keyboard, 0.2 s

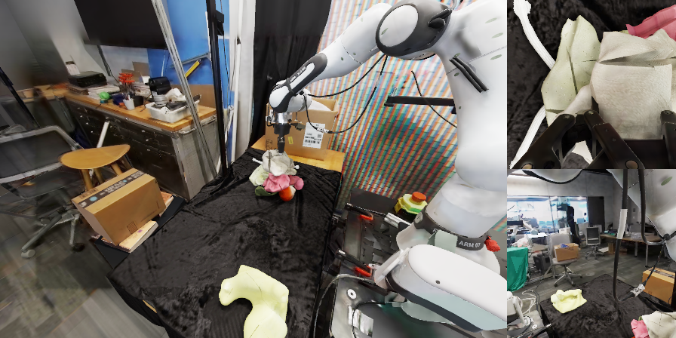R 143 480 804, 1 97 -26, -11 -26 -96, 50. Camera 616, 1 57 82, 100 -2 0

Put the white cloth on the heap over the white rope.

> x38
